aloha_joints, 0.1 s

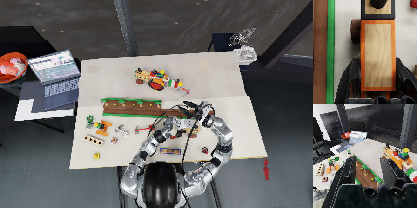R joints -55 -60 -13 -5 78 63 26, 345 -116 337, 61 79 -6, 78 -61 -14, 35. L joints -81 -9 -37 38 15 53 -73, 286 -157 90, -5 -54 -84, -100 8 1, 31. Camera 77 4 1031, 37 1 -93, -3 -100 -2
[-1.412, -0.160, -0.654, 0.669, 0.257, 0.930, -1.282, 0.37, -0.956, -1.050, -0.219, -0.095, 1.357, 1.093, 0.449, 0.42]

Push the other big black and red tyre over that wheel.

[-1.412, -0.160, -0.653, 0.669, 0.257, 0.930, -1.282, 0.24, -0.956, -1.050, -0.219, -0.095, 1.357, 1.093, 0.449, 0.41]
